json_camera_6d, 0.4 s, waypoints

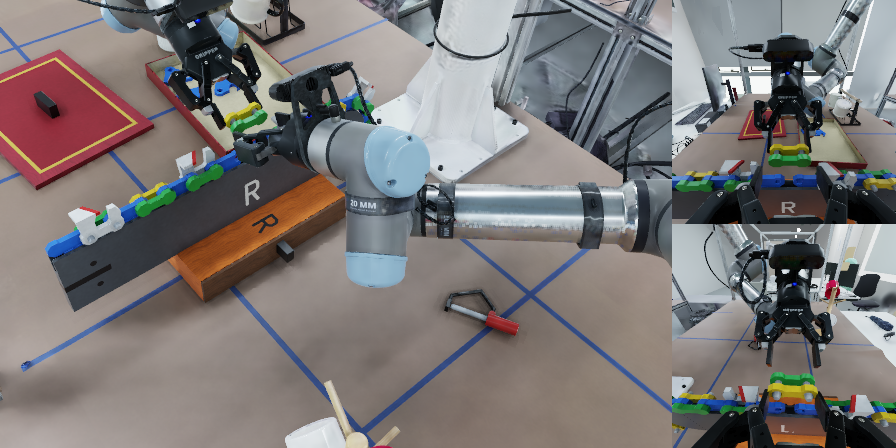R -149 -169 1000, 50 86 5, -75 46 -47, 64. L -116 -143 969, -62 -24 75, 75 -46 47, 74. Camera 904, 7 -66 -75
{"right": {"position": [-0.149, -0.169, 1.000], "rotation": [0.432, -0.196, -0.880, -0.750, 0.463, -0.472], "gripper": 0.064}, "left": {"position": [-0.116, -0.143, 0.969], "rotation": [-0.231, -0.856, -0.462, 0.752, -0.458, 0.473], "gripper": 0.074}}

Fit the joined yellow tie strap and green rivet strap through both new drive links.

{"right": {"position": [-0.149, -0.169, 1.000], "rotation": [0.432, -0.197, -0.880, -0.750, 0.463, -0.472], "gripper": 0.023}, "left": {"position": [-0.129, -0.149, 0.986], "rotation": [-0.228, -0.854, -0.467, 0.753, -0.459, 0.472], "gripper": 0.074}}
